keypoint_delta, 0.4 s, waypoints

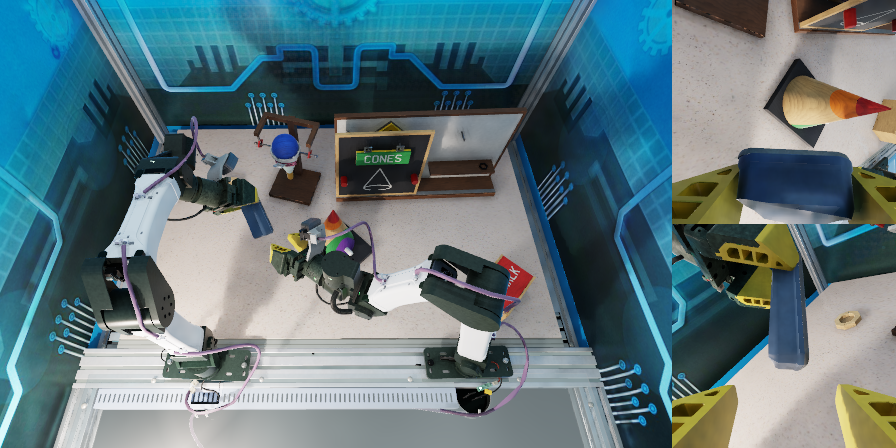R -128 777 393, -77 8 63, 59 46 66, 54. L -217 747 488, 65 72 24, 76 -64 -11, 51. Camera 961, -1 87 50, 100 1 0

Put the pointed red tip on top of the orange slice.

R460509532498494498504498504 L500500500495504501505496499
